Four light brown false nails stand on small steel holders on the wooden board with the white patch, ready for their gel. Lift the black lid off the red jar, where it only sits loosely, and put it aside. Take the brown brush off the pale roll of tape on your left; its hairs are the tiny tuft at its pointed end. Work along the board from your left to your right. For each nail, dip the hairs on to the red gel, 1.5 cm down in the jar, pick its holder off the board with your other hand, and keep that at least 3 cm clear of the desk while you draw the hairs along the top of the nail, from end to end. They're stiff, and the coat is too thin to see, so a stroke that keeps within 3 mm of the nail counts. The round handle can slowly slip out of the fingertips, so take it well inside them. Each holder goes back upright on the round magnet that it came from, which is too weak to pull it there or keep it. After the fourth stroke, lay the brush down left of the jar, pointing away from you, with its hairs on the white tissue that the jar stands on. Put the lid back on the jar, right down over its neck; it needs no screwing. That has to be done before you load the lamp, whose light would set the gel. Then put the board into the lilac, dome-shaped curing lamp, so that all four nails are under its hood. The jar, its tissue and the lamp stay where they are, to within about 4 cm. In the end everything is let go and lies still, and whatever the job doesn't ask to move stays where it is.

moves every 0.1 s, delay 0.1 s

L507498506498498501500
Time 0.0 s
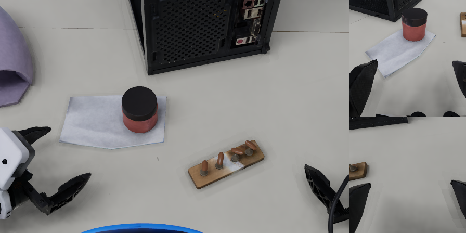C560 R551669330465542584594513532084e557645247 L462664330568536565568502427084e429648255

L514496511496496502500
L524494518493493504500
L528495519492492505500
L524498515493493505500
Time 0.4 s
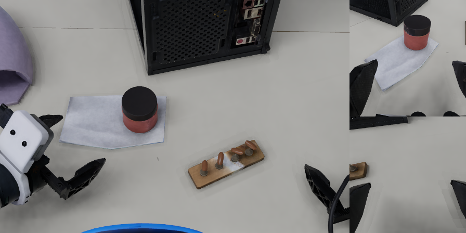C560 R551669330465542584594513532084e557645247 L468662335563540567573501431084e431648260

L519500512493493505494
L516500511494494505494
L516498511495495504500
L512499509495496504500
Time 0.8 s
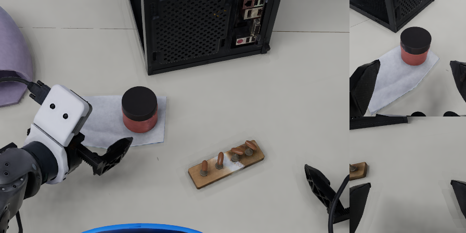C560 R551669330465542584594513532084e557645247 L475660340556547568578500437079e437649268

L510499507496497503500
L505501504498498502500
L504501503498498502500
L505499505498498502500
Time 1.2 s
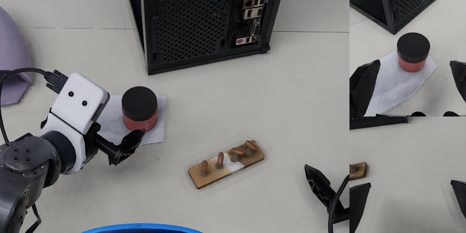C560 R551669330465542584594513532084e557645247 L478660342552552568580499440078e440648273

L507498506498498502500
L506499506498498502500
L507499505498498502500
L505500504
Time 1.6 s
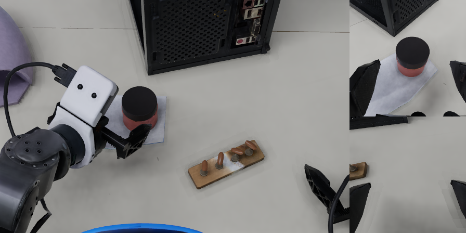C560 R551669330465542584594513532084e557645247 L480660344550554568581499442078e443648276

L503500502
hold
L501498501
L502498501
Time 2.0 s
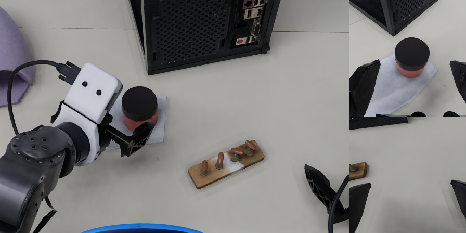C560 R551669330465542584594513532084e557645247 L481660344549555568582499443078e444648277

L502498501
L501498501
hold
hold
hold
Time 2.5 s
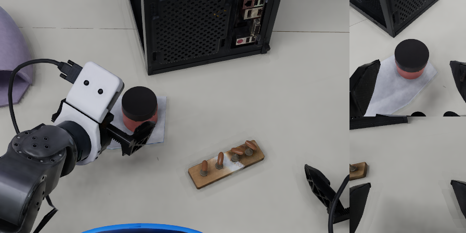C560 R551669330465542584594513532084e557645247 L481660344548555568582499442078e444647277

hold
L505506508500500500493
L510512515500500500493
L508511513
L506511512500500501494
L506510511501500500494
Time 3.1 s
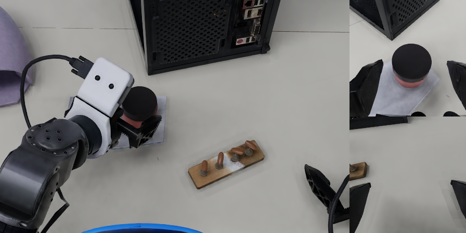C560 R551669330465542584594513532084e557645247 L484663348548556568582499442071e446647279

L507510512
L504507508
L502502504
hold
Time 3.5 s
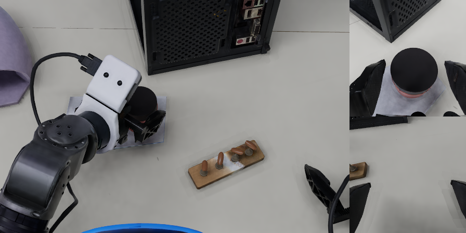C560 R551669330465542584594513532084e557645247 L486666351548555568582499442066e448647280

L501498501501500500475
L501499501500500500475
L501499501500500500486
L501499500500500500493
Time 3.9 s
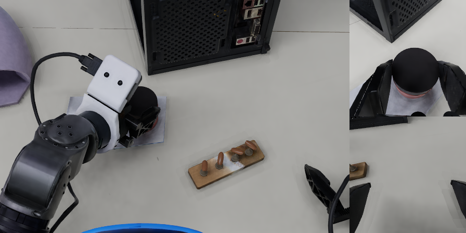C560 R551669330465542584594513532084e557645247 L486666351548555568582500443048e448647280

L501499500500500500494
L500499500500500500494
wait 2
L500494500
L500489500
L499487500
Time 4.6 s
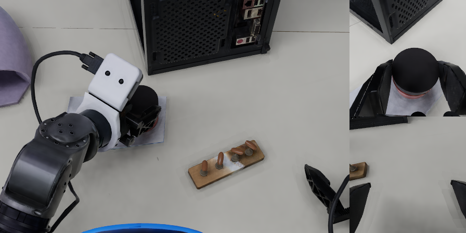C560 R551669330465542584594513532084e557645247 L486665351548555568582500442048e448646281

L499486500
L498491500
L497497500
L497500500
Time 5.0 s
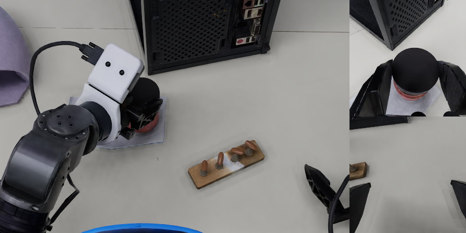C560 R551669330465542584594513532084e557645247 L487660351548555568582500442048e449645282

L497500500
L498500500
L498500500
L498501500
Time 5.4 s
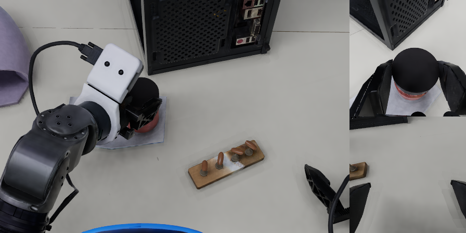C560 R551669330465542584594513532084e557645247 L486660351548555568582500442048e448645282

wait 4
L489500498
L479499496
L470498493
L467497491501499499490
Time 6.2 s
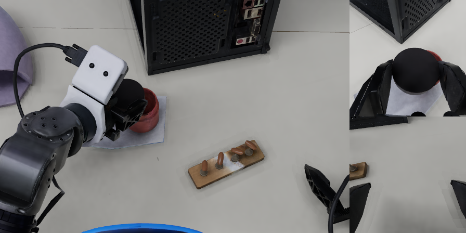C560 R551669330465542584594513532084e557645247 L480661351546556569583501444048e445645281

L471497493
L471499494502495498504
L466503494501491499500
L469503494501490499500
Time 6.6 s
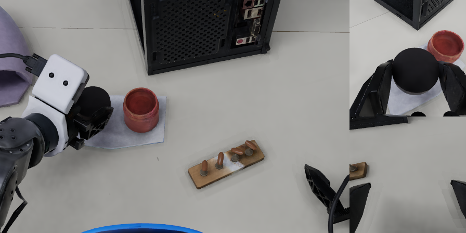C560 R551669330465542584594513532084e557645247 L469662348543556571585500448048e438646276

L468505496501487500500
L466509495501484500500
L462513494501481500500
L462512495502480500500
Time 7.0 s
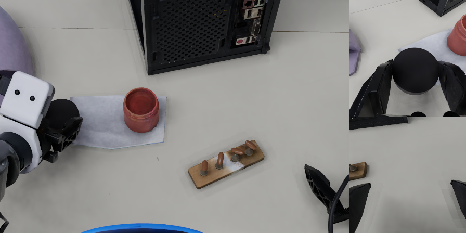C560 R551669330465542584594513532084e557645247 L457666345532556576592499462048e437649270

L470514497502484501500
L479516499502489501500
L489518500501495501500
L494519500
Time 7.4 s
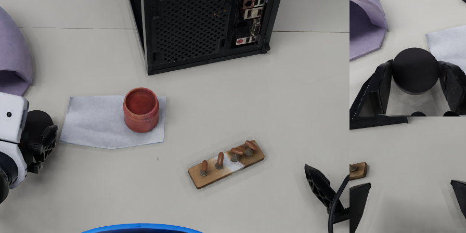C560 R551669330465542584594513532084e557645247 L449671344519555581597499478048e439651264

L497513500
L500507499
L501504499499500500516
L501503498499500500516
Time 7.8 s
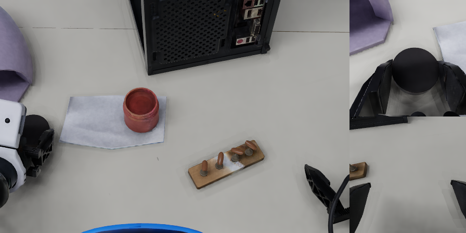C560 R551669330465542584594513532084e557645247 L447674345517554582598500479051e439652263

L501503498499500500510
L501503498
L501503499
L501502499
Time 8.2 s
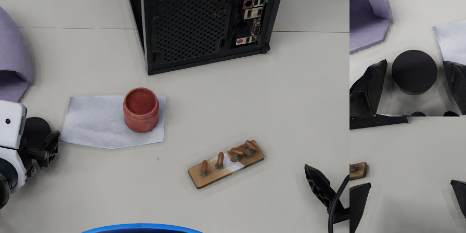C560 R551669330465542584594513532084e557645247 L447674345517554582598499479063e439652263

hold
hold
L498491494
L497482489
L495466482
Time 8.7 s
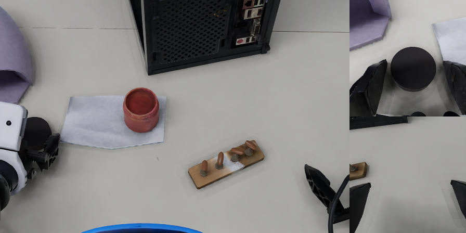C560 R551669330465542584594513532084e557645247 L447674343517556581598500479063e439652262

L493456478
L488454472501499500500
L484457469501498500500
L476470469501494500492
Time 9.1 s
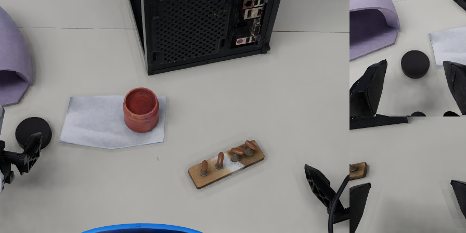C560 R551669330465542584594513532084e557645247 L444660336516555582598501481063e436651261

L471482471501492500492
L472490477501492500495
L470493479502491500492
L467496479502490500492
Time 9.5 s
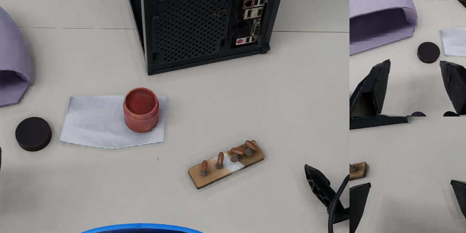C560 R551669330465542584594513532084e557645247 L434654326509554584599500489054e433650256

L468497481503491500500e493495472
L468495482504491500492e493493471
L466496480503490500493
L468495482503490500500
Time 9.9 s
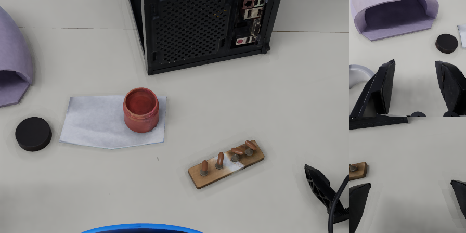C560 R551669330465542584594513532084e557645247 L424654319500553585600500500043e431649247

L470495484503491500492
L473497485503492500492
L476499486502493500500
L479498488502494500500
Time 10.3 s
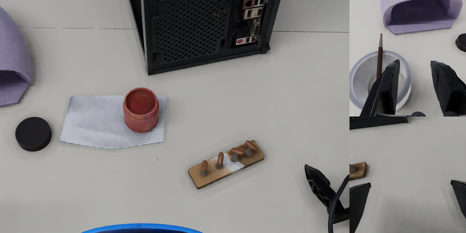C560 R551669330465542584594513532084e557645247 L414653314491550586599500510034e431647240

L482498490501495500500
L485499491501495500500e498495489
L487500492500496501500e498494490
L489499494501497500500
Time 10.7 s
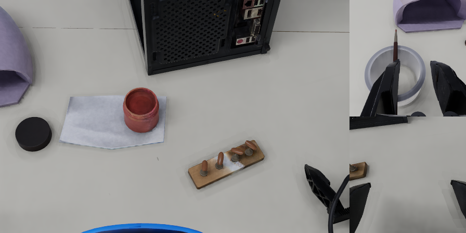C560 R551669330465542584594513532084e557645247 L410653311487550586599499515034e431647237

L488498494501497501500
L488498493501497501500
L489499493500497501500
L492499495
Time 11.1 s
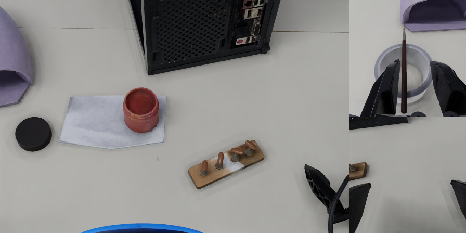C560 R551669330465542584594513532084e557645247 L407653309484548586598500518034e431646235

L494500496
L495500497
L496500497
L496500497
L496500497
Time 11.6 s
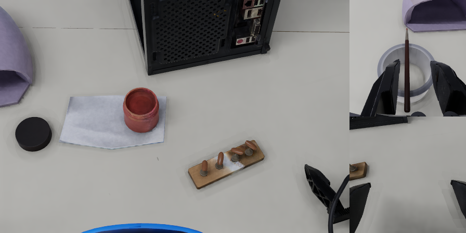C560 R551669330465542584594513532084e557645247 L406653309484548586598500519034e431646235

L497500498
L498500499
hold
hold
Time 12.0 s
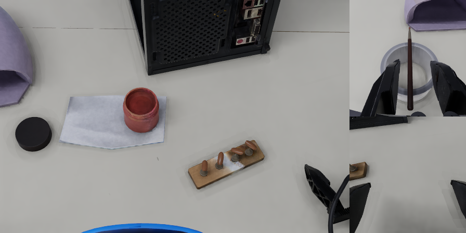C560 R551669330465542584594513532084e557645247 L405653308483549586598500520034e431646235

hold
L498507505500500500492
L496514510500500500492
L495521514500501500491
L496523516500501500494
